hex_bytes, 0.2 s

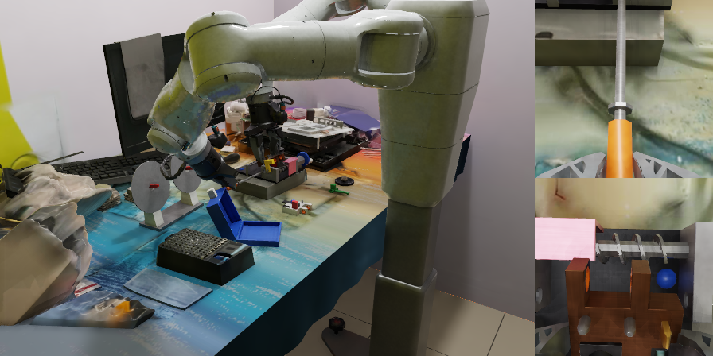R -3 431 1262, 14 99 -9, -62 2 -78, 52. L -98 454 1101, 40 75 52, 80 0 -60, 12. Camera 522, 0 36 93, 100 1 0

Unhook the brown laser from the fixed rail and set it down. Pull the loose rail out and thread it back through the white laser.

8447FF7577ED6E780ADB6800800800800800800FFF
